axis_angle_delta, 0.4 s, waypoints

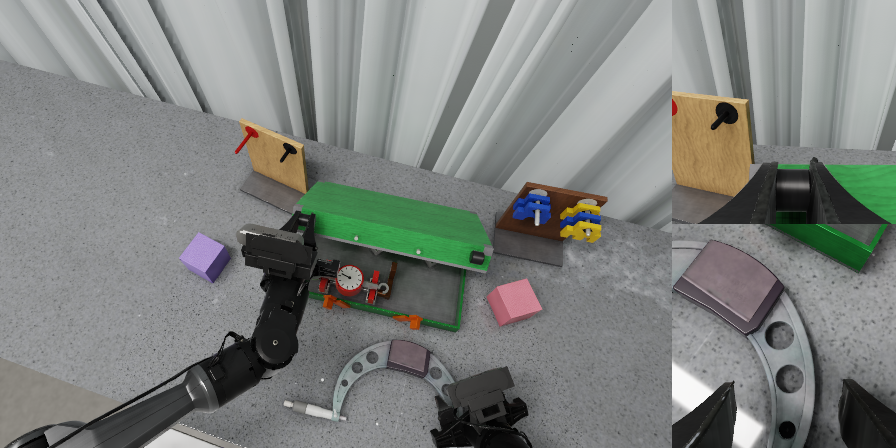R 276 -158 59, 47 32 -82, 57 -82 1, 54. L 437 150 207, 98 6 -18, 6 -100 0, 18. Camera 156 12 807, 43 13 -89, 29 -96 0

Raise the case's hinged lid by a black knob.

right position: 0.0 0.0 0.0; rotation: -0.85 -0.52 0.07 0.1; gripper: 5.5
left position: 10.5 0.5 4.7; rotation: -0.02 -1.00 -0.07 7.9; gripper: 0.5
